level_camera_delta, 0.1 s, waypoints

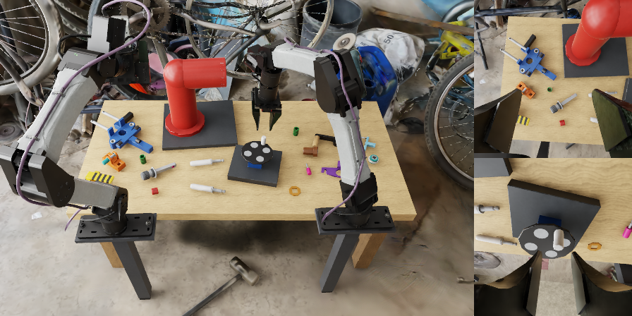R 88 865 895, -8 100 -1, 100 8 1, 36. L -285 632 838, -5 54 84, 100 0 6, 87. Camera 1402, 0 75 66, 100 0 0

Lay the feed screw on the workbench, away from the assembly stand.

R502504494498500497499
